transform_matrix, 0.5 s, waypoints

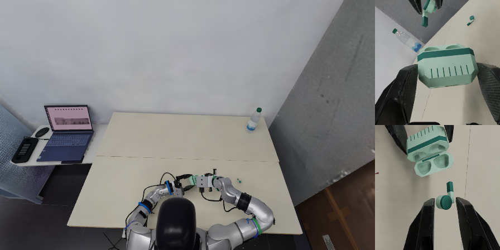R 300 -124 135, 50 35 -79, 84 3 54, 18. L 305 -51 83, 35 -94 -1, -62 -22 -76, 54. Camera -78 -17 1008, 65 -1 -76, 1 -100 2
right matrix: -0.212 0.840 0.500 0.300 0.938 0.031 0.345 -0.124 0.274 0.542 -0.794 0.135; gripper: 0.018
left matrix: -0.706 -0.617 0.349 0.305 -0.271 -0.221 -0.937 -0.051 0.655 -0.756 -0.011 0.083; gripper: 0.054

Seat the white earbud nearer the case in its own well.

right matrix: -0.525 0.735 0.428 0.307 0.837 0.355 0.416 -0.107 0.154 0.577 -0.802 0.135; gripper: 0.011
left matrix: -0.706 -0.616 0.349 0.305 -0.270 -0.222 -0.937 -0.051 0.655 -0.756 -0.010 0.083; gripper: 0.013
